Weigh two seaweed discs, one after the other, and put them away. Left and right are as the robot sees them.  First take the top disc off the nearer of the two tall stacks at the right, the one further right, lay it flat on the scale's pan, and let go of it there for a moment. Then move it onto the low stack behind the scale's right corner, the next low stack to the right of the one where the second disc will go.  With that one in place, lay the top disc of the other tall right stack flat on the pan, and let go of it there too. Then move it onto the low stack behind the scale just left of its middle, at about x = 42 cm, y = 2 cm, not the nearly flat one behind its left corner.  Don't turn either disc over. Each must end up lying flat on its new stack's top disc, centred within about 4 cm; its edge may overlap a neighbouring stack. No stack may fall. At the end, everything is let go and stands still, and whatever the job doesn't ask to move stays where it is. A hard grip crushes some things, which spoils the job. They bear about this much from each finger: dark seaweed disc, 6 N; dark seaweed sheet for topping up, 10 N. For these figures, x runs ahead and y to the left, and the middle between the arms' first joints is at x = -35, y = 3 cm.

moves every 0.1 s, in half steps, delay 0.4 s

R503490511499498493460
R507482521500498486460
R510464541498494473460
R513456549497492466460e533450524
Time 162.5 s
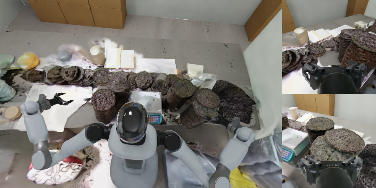C562 R645782359469559575592498540102e613748237 L361781391548560564581498441101e365747264

R512448562496488465465e541440535
R513454561493486465477
R516460566491486463491
R515464568490486465500
R506480542493490479500
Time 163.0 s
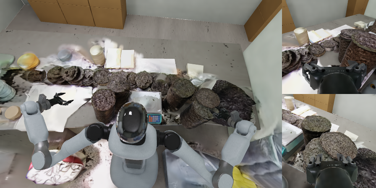C562 R649774368479566572587479545036e618742242 L361781391548560564581498441101e365747264

R509488545493490482500
R522494555489488475500e531464562
R507490549493488482500e526470551
R510502547491490483500
R523508556486488477500
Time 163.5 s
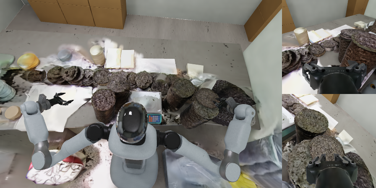C562 R653767381491576565574461555027e627734256 L361781391548560564581498441101e365747264

R507504555490486482500
R512510554490486484500
R522520558486486483500
R512518559487486485500
R514524556487488487500
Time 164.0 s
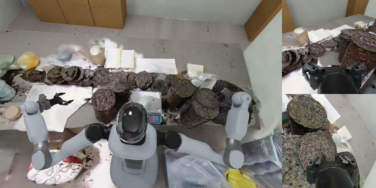C562 R656767395499582557559455567027e633728271 L361781391548560564581498441101e365747264

R519532558486486486500
R516536561483484486500
R516534555484486490500
R516530549486488492500
R516526541489490492500
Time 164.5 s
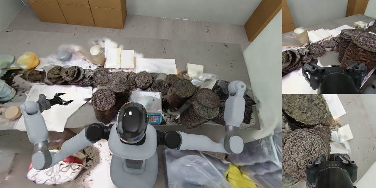C562 R660771407504587549545455577027e636726288 L361781391548560564581498441101e365747264

R510522532491492494500
R510518524493494496500
R509514520494496497500e493480533
R506512517494496497500e493478527
R509506511494496497500
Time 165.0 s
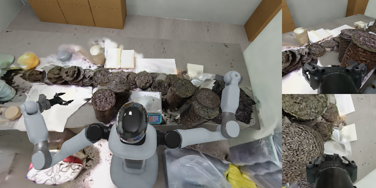C562 R664778420507592539531461586027e635724307 L361781391548560564581498441101e365747264

R506504511
R504504510499498499500
R503506511499498499500
R503508511496498499500
R503508508
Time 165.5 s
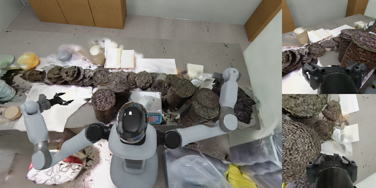C562 R665781425507593535527464589027e633721315 L361781391548560564581498441101e365747264

R503506503e496486507
R503504497e500486500
hold
hold
hold
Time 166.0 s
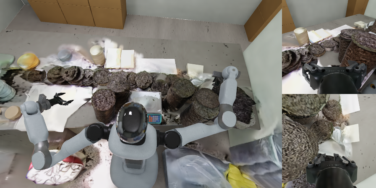C562 R666782427507594534525465590027e632720318 L361781391548560564581498441101e365747264

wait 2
R499514501
R499526501
R500542497
R501546496
R503544494
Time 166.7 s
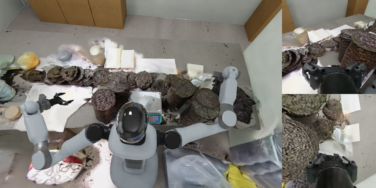C562 R666783427508594534525465590027e632719318 L361781391548560564581498441101e365747264

R501540496
R496524482
R490510468e510492465
R486500460e510490453
R484494459
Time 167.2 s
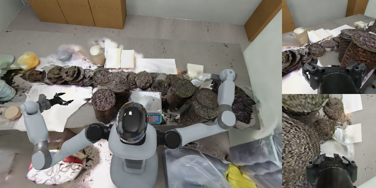C562 R666792427508594534525465590027e632721317 L361781391548560564581498441101e365747264

R483488458
R484482456
R481478456
R481476456
R479480451
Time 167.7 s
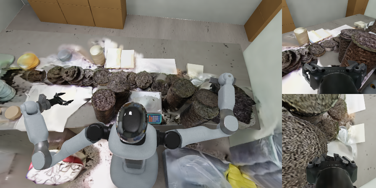C562 R662793418508594533525466591027e635721308 L361781391548560564581498441101e365747264

R477484446
R476490442
R474492444
R474494441
R474494441
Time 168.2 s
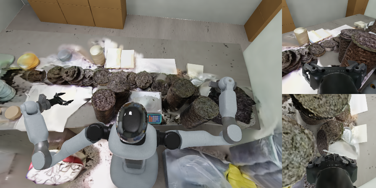C562 R658789407508594533525466591027e636723296 L361781391548560564581498441101e365747264

R477494446
R479494453
R490476479
R500456500
R501446501514498494500
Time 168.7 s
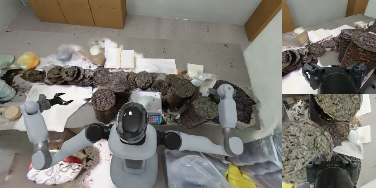C562 R651788391508594533525466591027e635727281 L361781391548560564581498441101e365747264

R499448490524496490500
R490470468530494490500
R486486463534494489500
R484498453534496486500
R480498455534496486500
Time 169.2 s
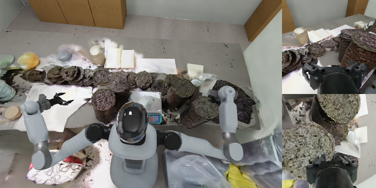C562 R650779387510591540523459588027e632731271 L361781391548560564581498441101e365747264

R477500455534494486500
R480500455534494486500
R480502455532496487500
R481502453532498487500
R480502452532498487500
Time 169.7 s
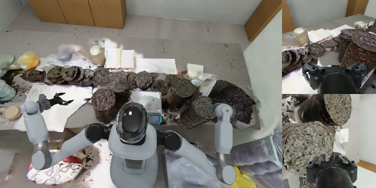C562 R648776380517574564513433573027e620742247 L361781391548560564581498441101e365747264

R480504452532498487500
R476502445532498490500
R470502434533498496500
R481504451521502498500
R483506449516502501500
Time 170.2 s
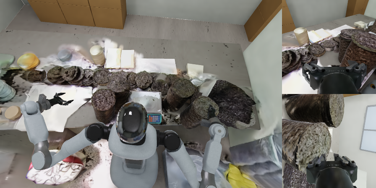C562 R643775368523546586497412548027e591756223 L361781391548560564581498441101e365747264

R471496444518498501500
R477502427520500503500
R490506453511500503500e446462478
R490510453510500504500e460442475
R476510442511496506500
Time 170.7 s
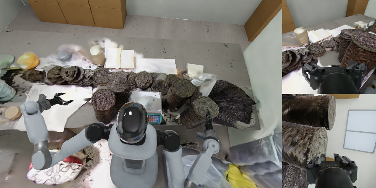C562 R637774356522527594494405529027e565762215 L361781391548560564581498441101e365747264

R477514427514500508500
R490510453509502506500e465458487
R496528470510502504500e487470490
R490544476510498501500
R496548473513500504500
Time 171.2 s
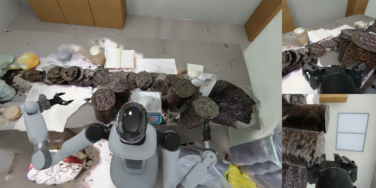C562 R631773343519515597496401516027e547757211 L361781391548560564581498441101e365747264

R500534480511500503500e499500501
R500528486509500503500e514476491
R499530490503500503500
R500526494504500501500
R501518499e525476491
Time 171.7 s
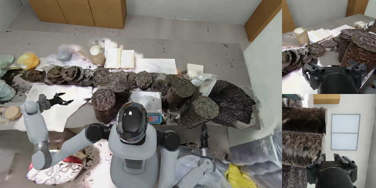C562 R628780335518503598498400503027e540756211 L361781391548560564581498441101e365747264

R503516497e534460486
R497520497500500500500
R500518497
R501516499e534468491
R503512497503500500500e547452487
